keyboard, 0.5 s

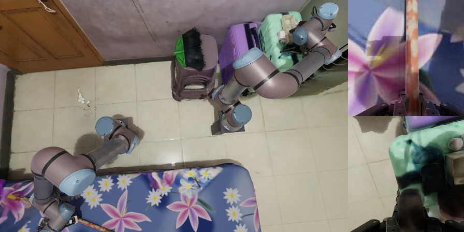R 802 1041 619, 36 93 -6, 15 0 99, 36. L -670 1305 -364, -19 98 7, 34 0 94, 21. Camera 1824, 0 98 20, 100 0 0

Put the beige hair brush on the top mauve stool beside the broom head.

R> a3 x36 L> x15
